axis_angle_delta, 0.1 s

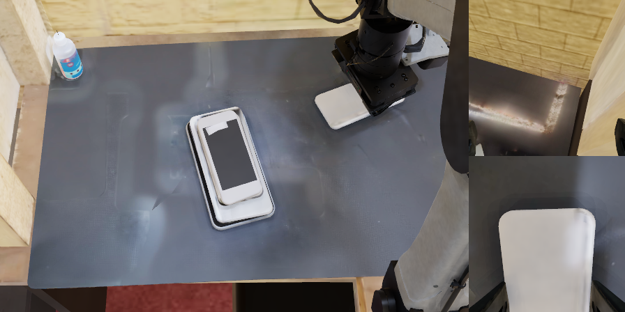R 309 -344 20, 0 -13 -99, -100 -7 1, 56. L 271 274 313, 83 -1 -56, 0 -100 2, 98. Camera -5 4 721, 37 -18 -91, -36 -93 4

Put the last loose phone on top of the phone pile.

right position: 1.0 0.5 5.6; rotation: -0.14 -0.52 0.84 5.8; gripper: 5.0
left position: 0.0 0.0 0.0; rotation: 0.29 -0.90 -0.33 0.1; gripper: 9.8
